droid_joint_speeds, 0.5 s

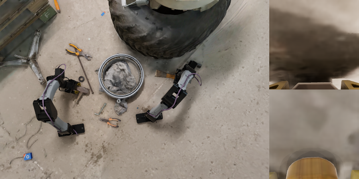R joints -48 120 83 -57 -7 65, 260 -558 13, 4 14 -99, -92 40 2, 59. L joints -4 116 72 -57 27 -64, 306 202 18, -21 -44 -87, 89 -46 2, 41. Camera 111 -217 1361, 8 -1 -100, -17 -99 -1

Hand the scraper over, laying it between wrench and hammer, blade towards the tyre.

[0.00, 0.00, -0.01, 0.01, 0.01, -0.01, 0.84, 0.01, 0.00, 0.00, 0.01, 0.00, 0.00, 1.00]
